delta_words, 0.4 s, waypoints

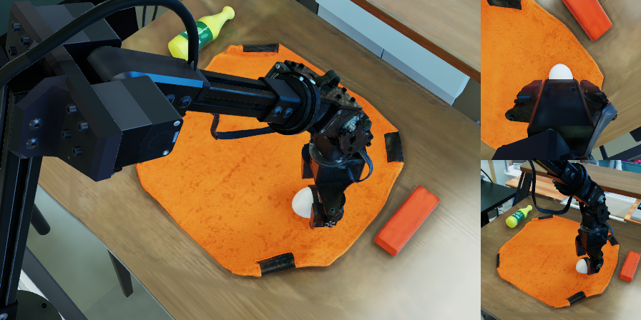R 85 591 300, 1 100 0, 10 0 -99, 56. Camera 629, 0 86 50, 100 0 0

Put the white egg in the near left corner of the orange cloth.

R down 14 near 1 ccw 1
